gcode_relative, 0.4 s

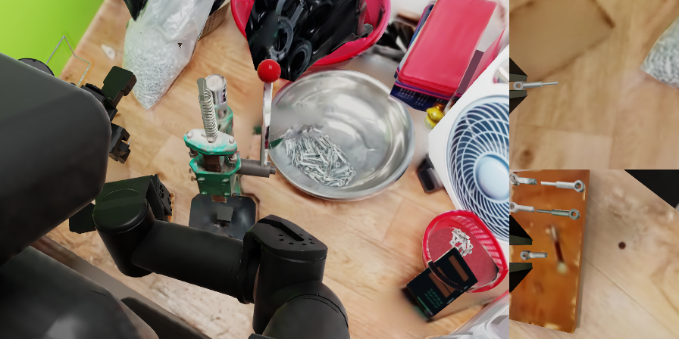R 249 105 30, 12 1 -99, 79 60 10, 18. L 342 267 42, 13 1 -99, 8 -100 0, 9. Camera 58 -206 947, 38 20 -90, 46 -89 0

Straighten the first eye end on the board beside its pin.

T1 G91 G1 X0.5 Y0.3 Z-1.4 A0.0 B0.1 C-0.2 S0.0
T2 G91 G1 X0.0 Y0.0 Z0.0 A0.0 B0.0 C0.0 S0.0
